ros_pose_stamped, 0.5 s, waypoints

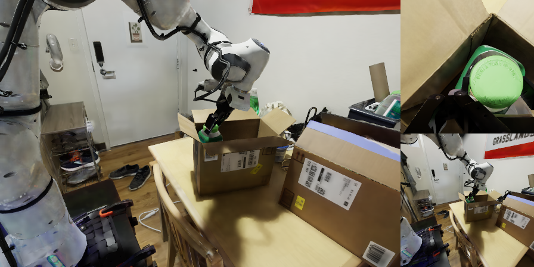R 563 82 240, -15 40 -91, 94 33 -1, 58. Camera 120 -470 602, 51 72 -48, 83 -56 3
pose: {position: {x: 0.5628, y: 0.0823, z: 0.2404}, orientation: {x: -0.565, y: -0.796, z: -0.123, w: 0.179}}
gripper: {position: 0.0582}

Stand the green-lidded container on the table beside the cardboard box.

pose: {position: {x: 0.5638, y: 0.0823, z: 0.4396}, orientation: {x: -0.565, y: -0.796, z: -0.124, w: 0.177}}
gripper: {position: 0.0180}
